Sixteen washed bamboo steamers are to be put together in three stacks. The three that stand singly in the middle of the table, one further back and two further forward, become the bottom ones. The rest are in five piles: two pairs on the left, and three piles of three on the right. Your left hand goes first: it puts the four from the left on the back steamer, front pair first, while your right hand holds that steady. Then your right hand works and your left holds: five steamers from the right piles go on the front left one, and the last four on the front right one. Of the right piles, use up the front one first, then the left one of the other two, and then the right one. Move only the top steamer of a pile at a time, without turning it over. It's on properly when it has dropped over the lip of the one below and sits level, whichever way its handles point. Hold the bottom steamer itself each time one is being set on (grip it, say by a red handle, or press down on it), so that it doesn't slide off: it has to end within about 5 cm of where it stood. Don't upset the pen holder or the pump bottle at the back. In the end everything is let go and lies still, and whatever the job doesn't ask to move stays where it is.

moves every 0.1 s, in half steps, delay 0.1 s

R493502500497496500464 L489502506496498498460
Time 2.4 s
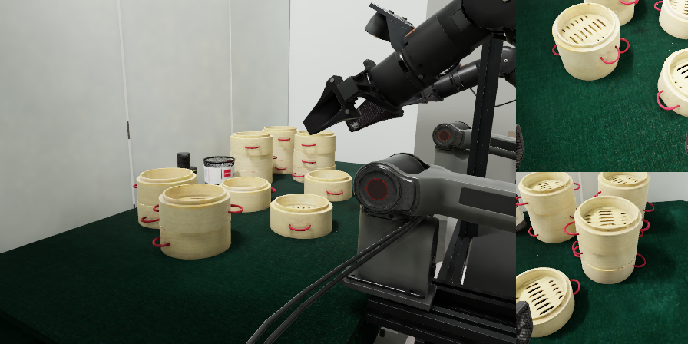C512 R600505505426541553558500581100 L527509381437558552567505574100

R487506502492494499464 L477504510494496495460
R468514504483486498478 L453510520486492488460
R453520508476480495500 L432516529481490484476
R460518507482484496500 L445512524486492488489
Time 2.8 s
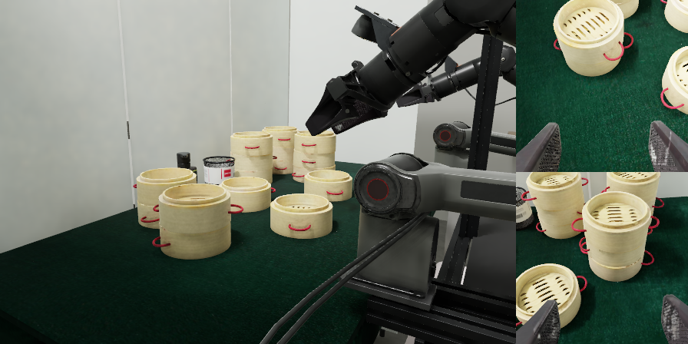C512 R596507505423545544552505586065 L522510383440566546565506576045

R451524504480484493500 L442514523485492486500
R438532504479480488500 L435518524483490480500
R450526503483484490500 L448514521488490484500
R443530498488484491500 L444508522492492486500
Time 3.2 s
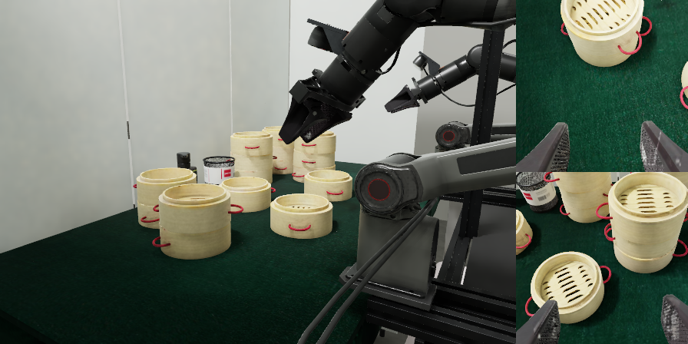C512 R589510505421553531543511589065 L514514386445575536562508578043

R437536500493484488500 L442508526491492484500
R442534499496486488500 L446506525491496484500
R436532495502484489500 L440508530494494485500
R429534496508484487500 L431512532492492483500
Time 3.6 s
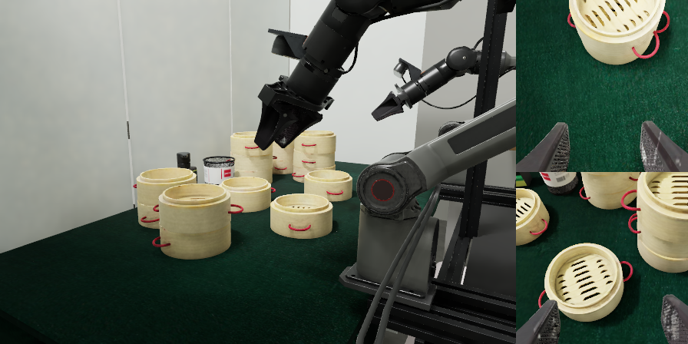C512 R580515504422559520535514593065 L505516389451583528559508580043

R437532500509488488500 L437512530494492485500
R439528498514486492500 L433512530498492487500
R439528498518484494500 L426514531499490488500
R436530495518480494500 L420516533500490490500
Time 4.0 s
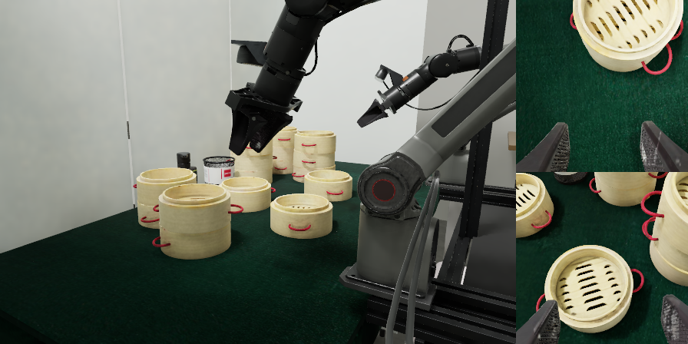C512 R570520504425564517528507596065 L496519393459588522557506582043

R435530494519478496500 L418518537503492490500
R433530490519474496500 L419522538504492492500
R434526489520474497500 L422518536505492494500
R428526484520470497500 L434516529505494496500
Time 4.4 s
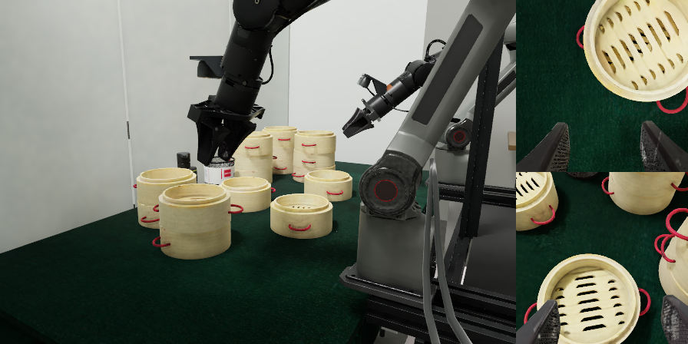C512 R559527503426566515515495599065 L481525398465592518552503585043

R421526482520466500500 L446512525506494498500
R434520482516472501500 L463506520504496499500
R433524480511472502500 L478500514
R427526482508468501500 L489498508
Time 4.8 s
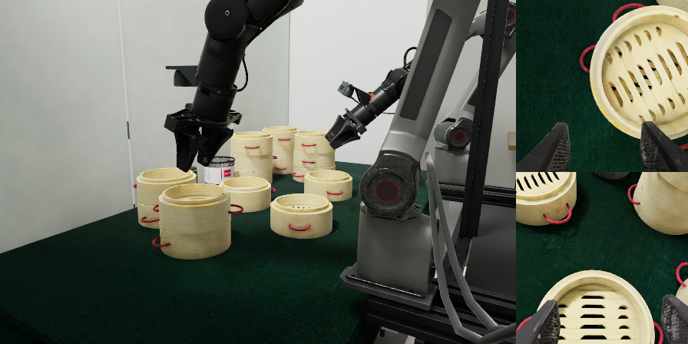C512 R550532500426567509500487599065 L475527400466592518551502586043

R432524483508470501500 L492496506
R431526482501470502500 L493496508
R427530480497468502500 L493496508
R431530482494470502500 L495496506
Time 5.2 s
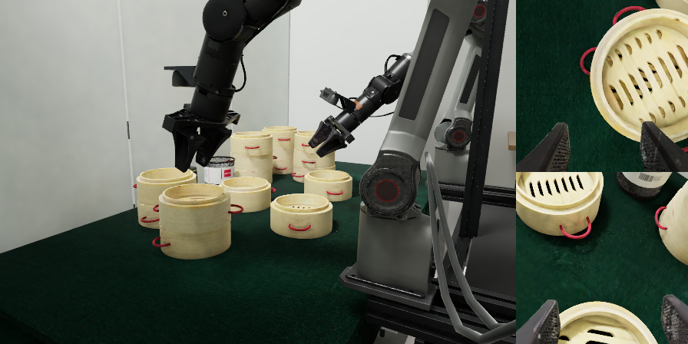C512 R537537497426567497481484597065 L475527401466592518551502586043

R429530478488470501500 L495496506
R432528479486472501500 L495496506
R436528481486474501500 L495496506
R459520486490482500500 L495496506
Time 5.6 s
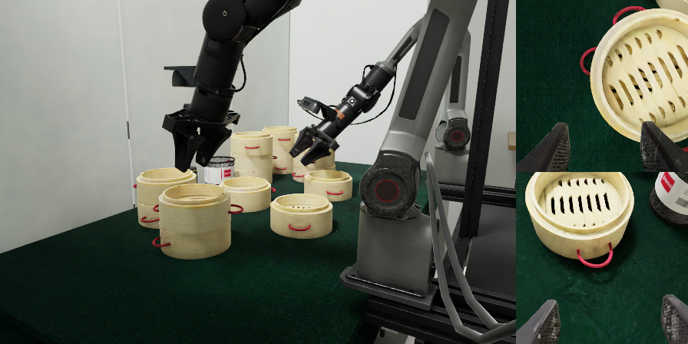C512 R526542494428566481466489593065 L475527401466592518551501586043

R467518490490484500500 L494496505
R471516492487486500500 L495498504
R470516493487488500500
R474516492489490498500
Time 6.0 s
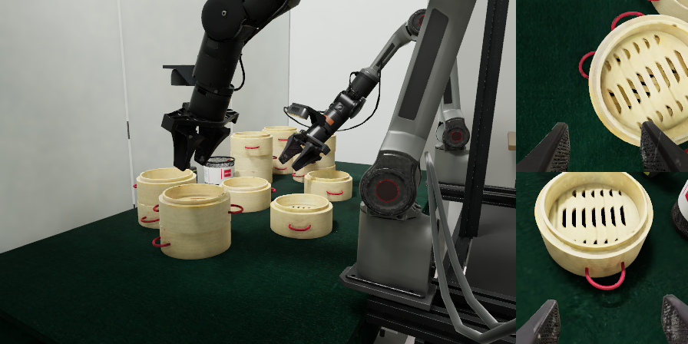C512 R521545492430565471458494590065 L474527401466592519550501586043

R478512494492492499500
R482510496493492500500
R485510496493492500500
R485512496492492499500
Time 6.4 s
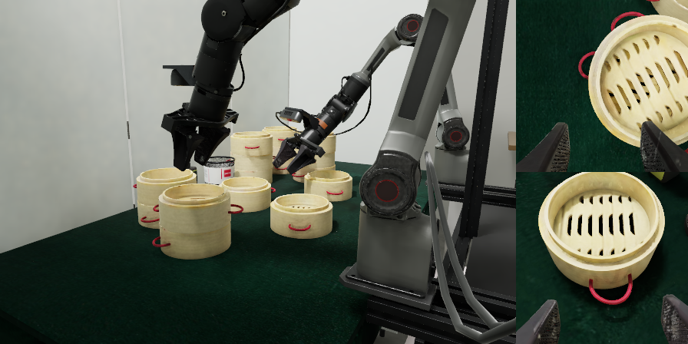C512 R518547491431564466454497589065 L474527401466592519550501587043

R485512496492494499500
R489510498492496499500
R494506499
R496504501
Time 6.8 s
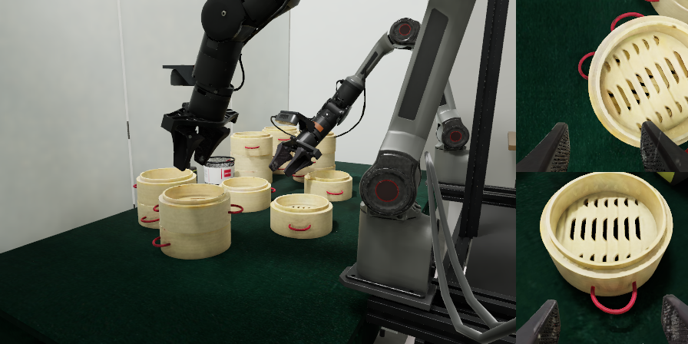C512 R516549490433563462451501587065 L474526402466592519550501587043

R498502501
hold
hold
hold
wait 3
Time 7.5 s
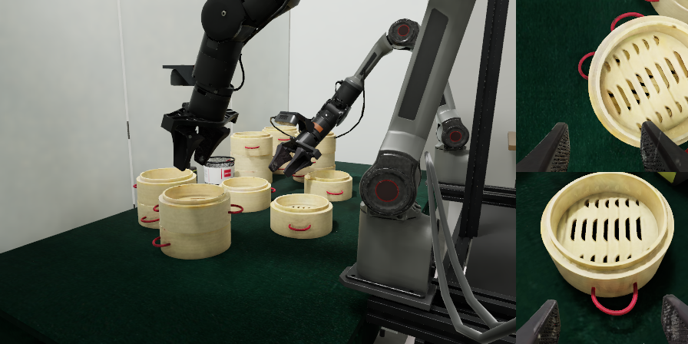C512 R516549490433563461451502587065 L474527402466592519550501587043

hold
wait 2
R496508501 L494510502
R492514499502498499500 L488520504
R483532498503496500500 L476544508
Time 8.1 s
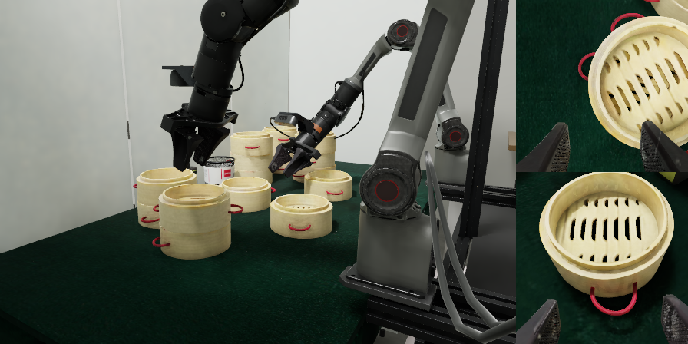C512 R516549491433563461451502587065 L474527402465592519550501586043

R478544497501494502500 L468564511
R482536496501494502500 L478554507
R481534494 L479558506
R476532491500496503500 L478564507
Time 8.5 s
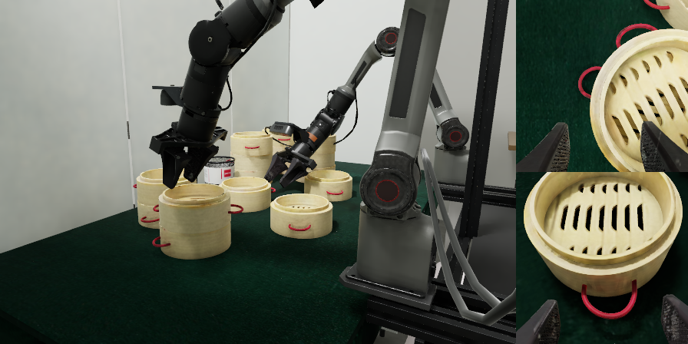C512 R513557491435564459449502586065 L468536404465592520550500586043

R474530489 L478568507
R475524484 L482562506
R481514484 L490544503
R485506486 L497530502
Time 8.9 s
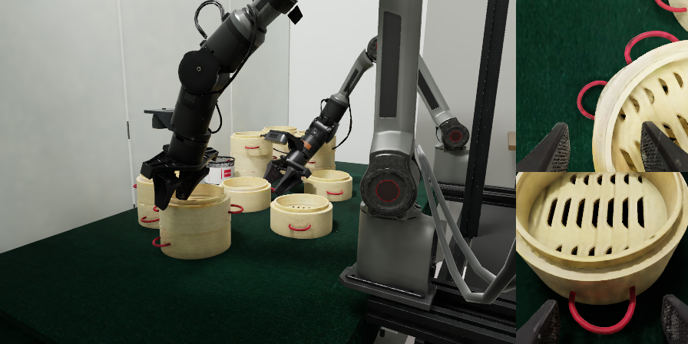C512 R510561490435563458448502585065 L464545405465592520550500586043

R490502490 L502516499
R494500492 L506510498
R498498494503498500460 L508508497499500498460
R498498494503498500460 L508506497499500498460
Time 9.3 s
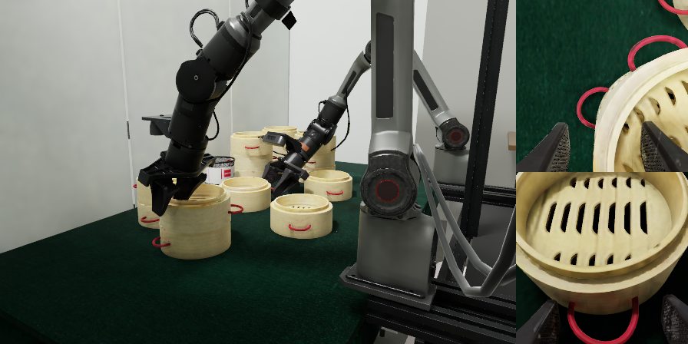C512 R508562489434563458448502585058 L463547406465591520550500586036

R498500494501500502460 L508506497499500498472
R499498496501500502460 L509508496500500497487
R499500496503498500460 L509508496499500496487
R499500496502498499460 L509506496500500497487
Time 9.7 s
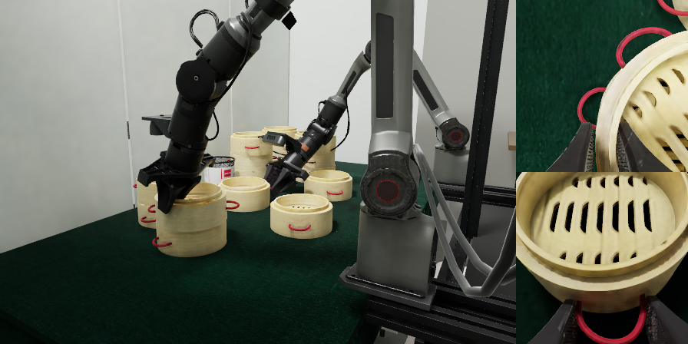C512 R508562489434563458448502585043 L463547406464591520551500586014

R499500496 L511502494
R499498496 L514496495
R499498496 L515480494
R500500497 L515462494
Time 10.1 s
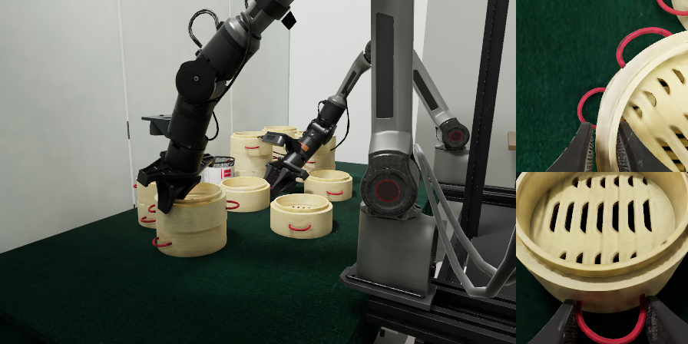C512 R508562489435563458447502585043 L464546406465591521551500586014

R500500497 L517444502498502497490
R500500497 L515432514499506498490
R499500496 L525436534500514500490
R500500497 L541444554500522500490
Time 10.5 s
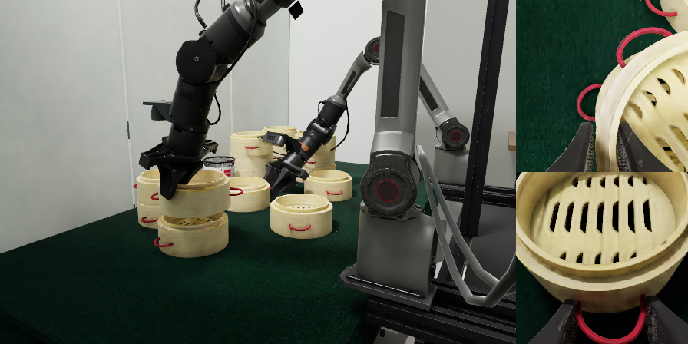C512 R508562489435563458447502585043 L465539406467592521553500585014

R502500496 L542460553500522500490
R500500497 L543470558498522501490
R499500496 L544476565498522501490
L545476574500524503490
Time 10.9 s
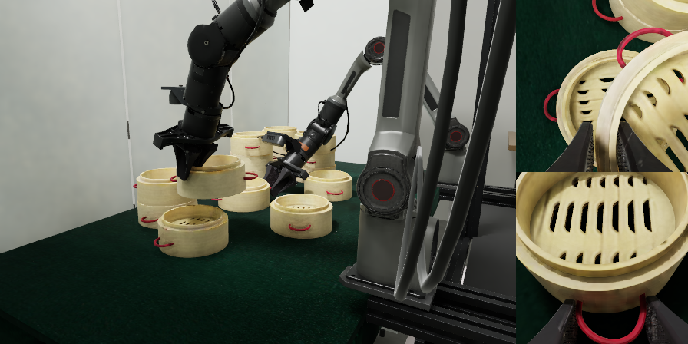C512 R508562489435563458447502585043 L471534416470592525563500578014

R500500497 L542480579498522501490
R500500497 L537488580498518501490
R500500497 L534494582499514498490
R500500497 L522498553499508498490
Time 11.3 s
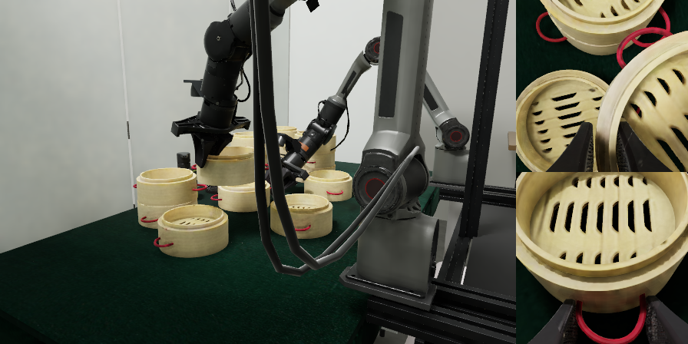C512 R508562489435563458447502585043 L478532431472592529573501568014

L522498553
R500500497 L524500562499504498490
R500500497 L529500578500504497490
L522500556
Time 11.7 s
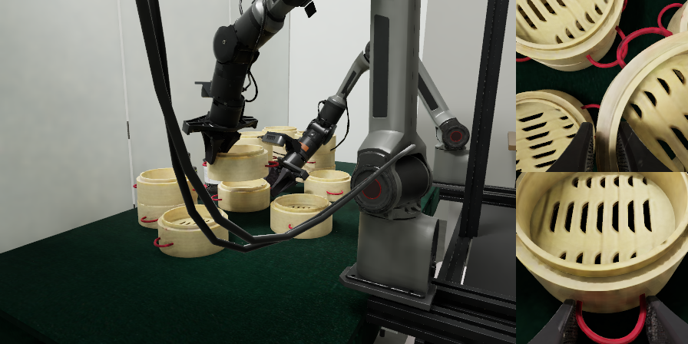C512 R508562489435563458447502585043 L480532440474592530575500566014

L522498556500504500490
L522500563498508504490
L526500575498510507490
L527500572496514511490
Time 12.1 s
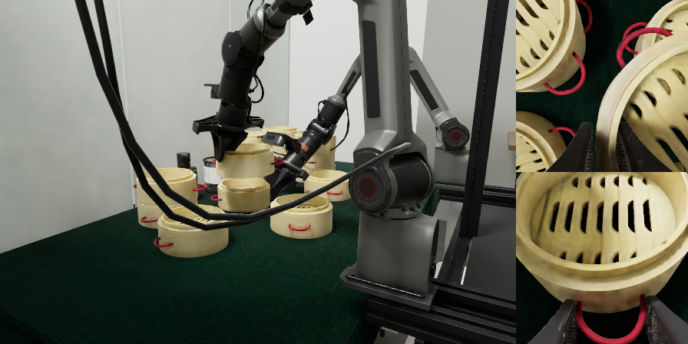C512 R508562488435563458447502585043 L484533451475592531578500563014

L524500562495514514490
L518498551495514514490
L513496540497512512490
L508496524499508508490
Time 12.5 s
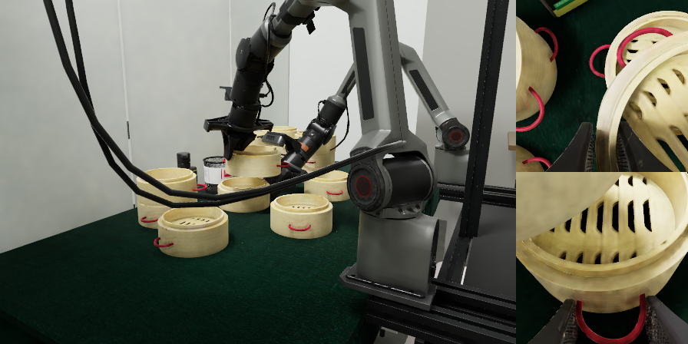C512 R508562488435563458447502585043 L487535462471591531583508555014

L506498518498506507490
L506500518499506506490
L506502518500506507490
L508502517500506507490
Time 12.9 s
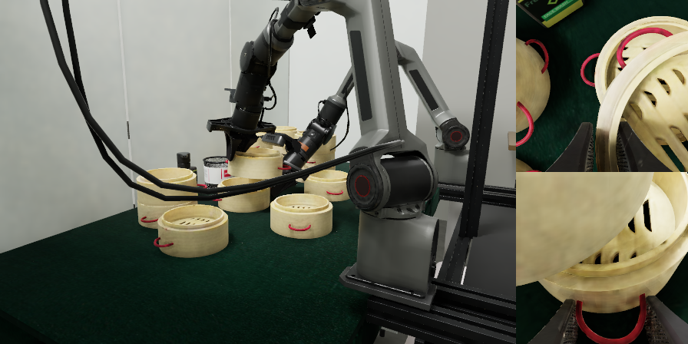C512 R508562488435563458447502585043 L488536464471591531585510552014

L506500518500504507490
L505502514502502506490
L503504510
L500500507
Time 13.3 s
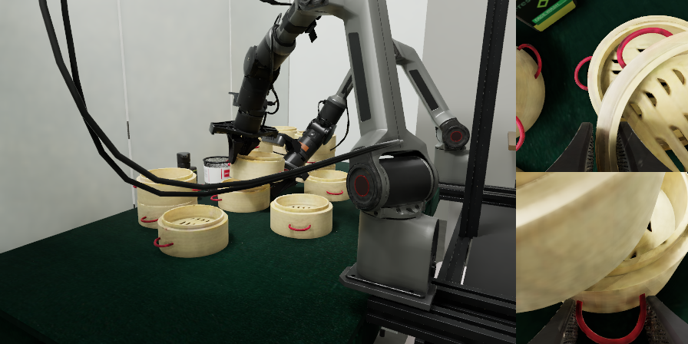C512 R508562488435563458447502585043 L489538466470590531586512550014

hold
hold
hold
hold
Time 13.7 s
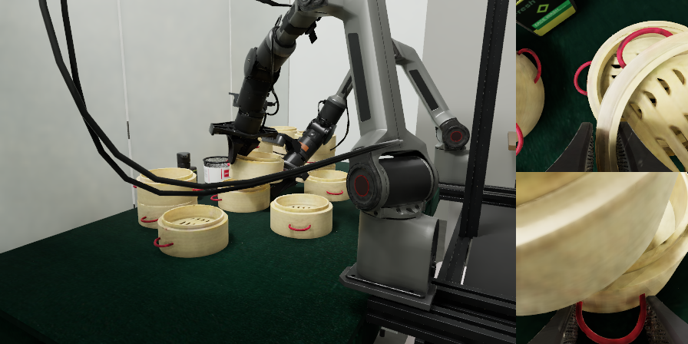C512 R508562488435563458447502585043 L489538467469590531586512550014

L501496502
L501496502
L500494500
L500496500
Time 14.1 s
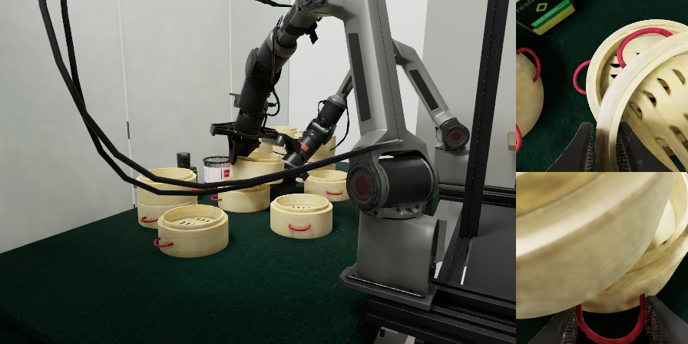C512 R508562488435563458447502585043 L489538467469590531586513550014

L500496500
L500496500
L500494500
L500494500
L500496500
L500494500
L500496500
L500494500
L500494500
L500494500
L500494500
L500494500
L500496500
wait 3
L497500502
L491502504
L480508507504500502490
L470512513506500505490
L465518516508502507490
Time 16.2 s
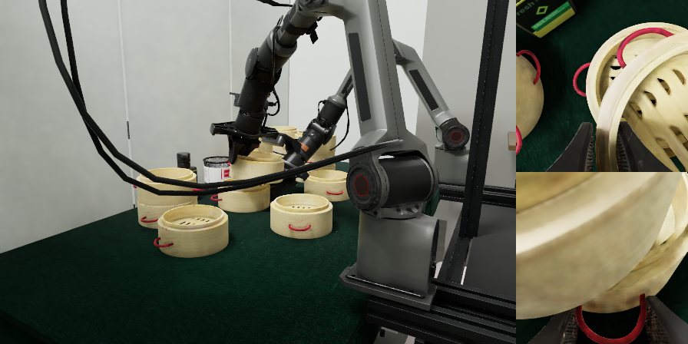C512 R508562488435563458447502585043 L488538468468588534586512550014

L462524513506500505490
L471524512
L477524510
L483522510
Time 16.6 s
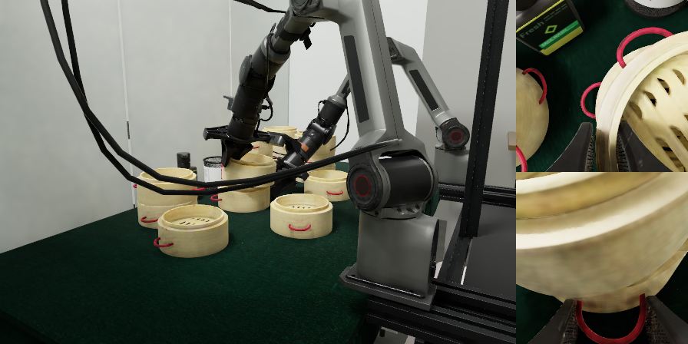C512 R508562488435563458447502585043 L484541470466587536585512551014

L482518513
L482512513
L480508513
L479506508497502500490
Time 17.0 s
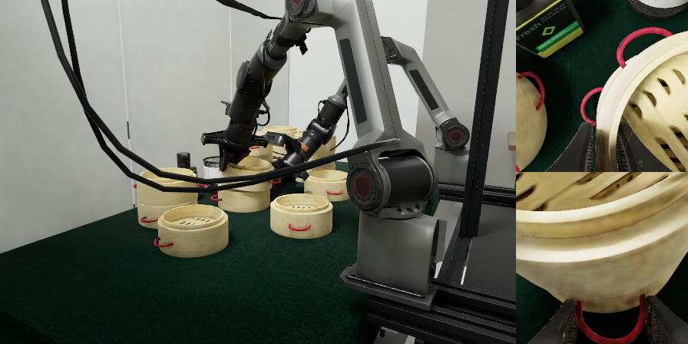C512 R508562488435563458447502585043 L483543471466587536585512551014

L478510504495502496490
L479514498492500493490
L478516494494498492490
L478520494494498489490
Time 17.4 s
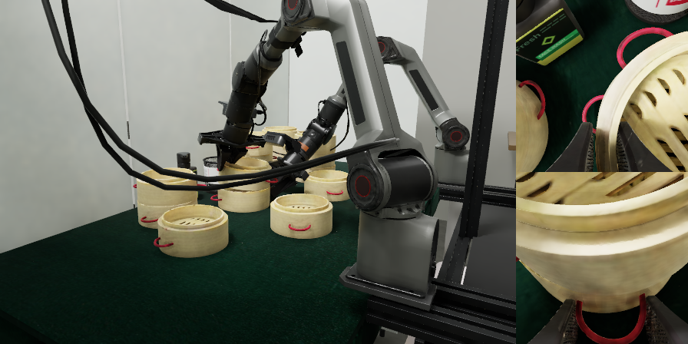C512 R508562489435563458447502585043 L481543473468588535586512550014

L478520494496500488490
L478522494495500486490
L480524493495500486490
L485522494496500488490
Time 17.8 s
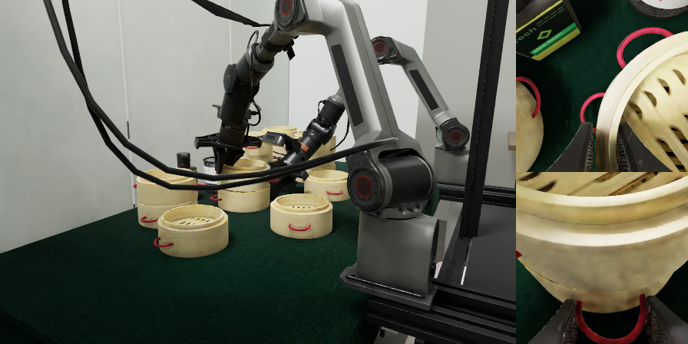C512 R508562489435563458447502585043 L480545473475591533586506550014

L491522494497500490490
L496522495496500491490
L502522496496502491490
L505522496497502492490
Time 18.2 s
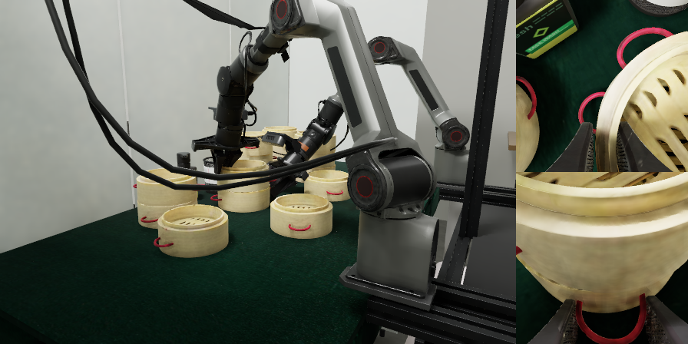C512 R508562489435563458447502585043 L480546473478592534587502550014

L506522495495502494490
L504520495495500494490
L502520493496500495490
L502522493495500496490
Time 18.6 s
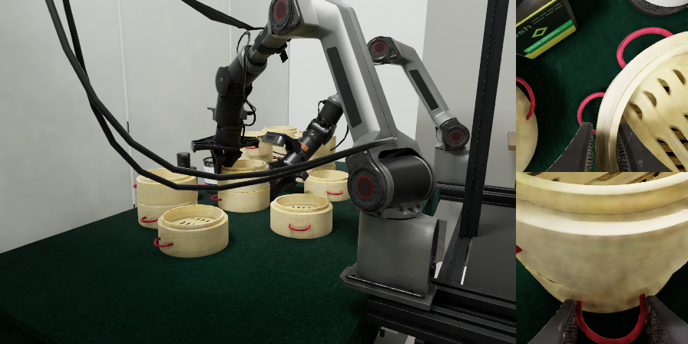C512 R508562489435563458447502585043 L480546473479592534587501550014

L502520493494500495490
L502520493494500495490
L502520493495500496490
L502520493496500495490
L502520493496500495490
L502520493495500496490
L502520493495500496490
L502522493496500495490
L502522493496500495490
L502520493495500496490
L502520493495500496490
L502520493496500495490
L502520493496500495490
L502520493495500496490
L502520493495500496490
L502520493496500495490
L502520493495500496490
L502522493495500496490
L502520493496500495490
L502520493496500495490
L502522493495500496490
L502522493495500496490
L502514496495500496529
L502506499496500495529
L502504499496500495522
L502502499495500496500
L503494498495500496500
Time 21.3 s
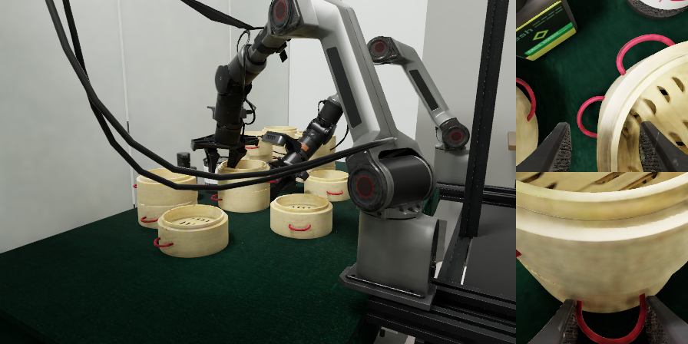C512 R508562489435563458446501584043 L480545473479592534587501550042

L502486496495500496500
L502460496495500496500
L502434496
L500424480496498495500
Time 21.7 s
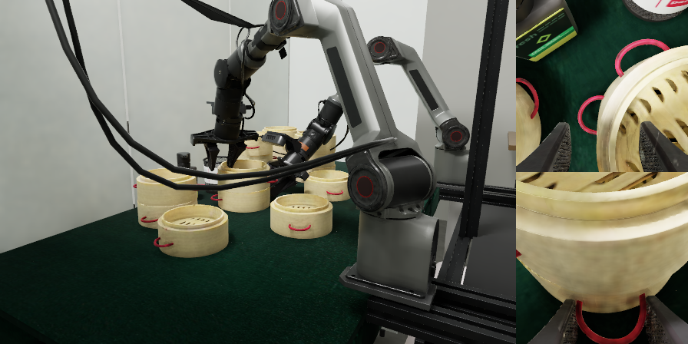C512 R508562489435563458446501584043 L480541473480592533587501550042

L497426462495498494500
L492458436492494493500
L488486417490492490500
L489504418492494489500
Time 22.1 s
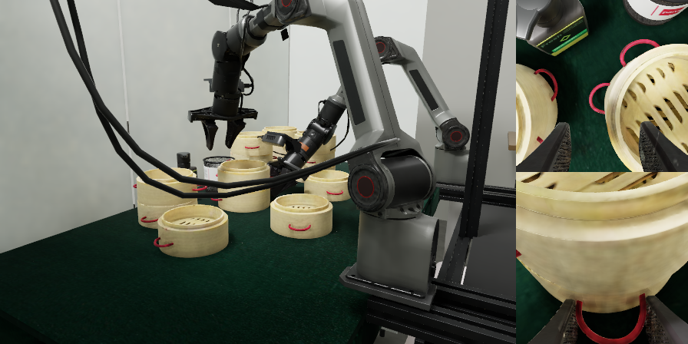C512 R508562489435563458447502585043 L478529467480593531585501553042

L492518416492492489500
L494520412493492490500
L493520410494490492500
L490518413497490492500
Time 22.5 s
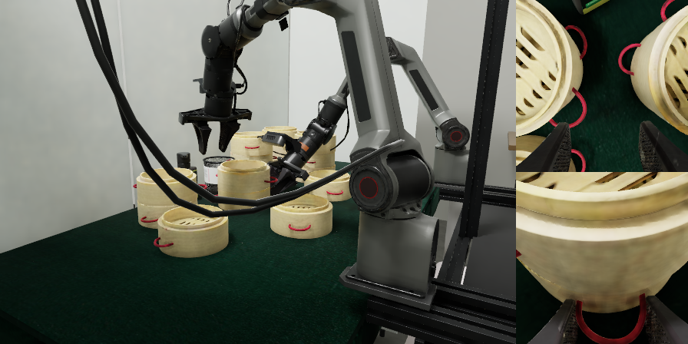C512 R508562489435563458447502585043 L477530452483595526582499557042

L487518412498490494500
L487518412498488494500
L490518413499488496500
L490518413499486496500
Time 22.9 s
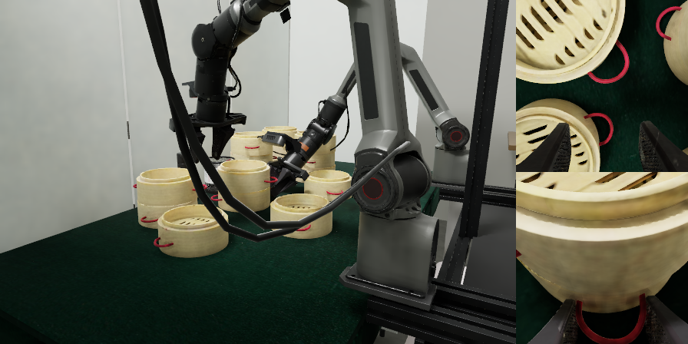C512 R508562489435563458447502585043 L475532440483595525578498563042

L490518413500486497500
L490518413499486498500
L490518413500486500500
L489518416500486500500
